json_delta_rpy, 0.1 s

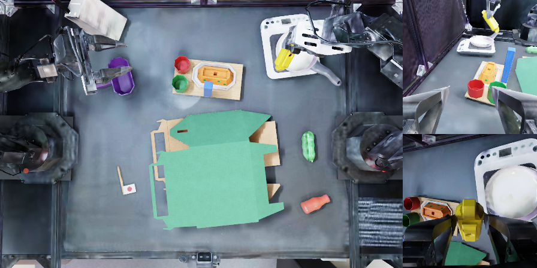R 245 -209 173, 23 37 -90, -1 -92 -38, 35. L 222 194 157, 23 -94 -27, -97 -24 2, 51. Camera 2 4 852, 4 1 -100, 0 -100 -1

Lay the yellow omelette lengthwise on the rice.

{"right": {"position": {"x": -1.6, "y": 1.9, "z": 1.7}, "rotation": {"roll": 0.2, "pitch": -1.6, "yaw": 0.8}, "grip": 0.38}, "left": {"position": {"x": -3.9, "y": -5.2, "z": 5.1}, "rotation": {"roll": -0.1, "pitch": 0.2, "yaw": 0.2}, "grip": 0.83}}
